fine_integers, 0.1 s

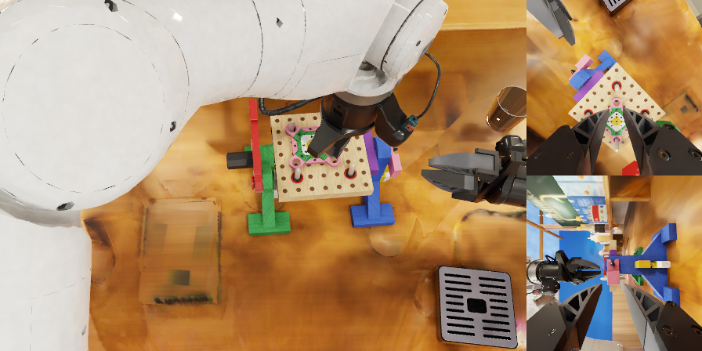R 389 -233 127, 24 97 0, 0 0 -100, 35. L 413 -77 182, 1 1 -100, -74 67 0, 31. Camera 94 39 784, 42 -1 -91, -4 -100 0
38868,-23292,12748,-15618,1910,-1855,3504,41250,-7730,18227,-12732,28550,24,3072

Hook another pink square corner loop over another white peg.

38849,-23293,12725,-15619,1911,-1850,3578,41163,-7661,16847,-12840,28467,134,3094
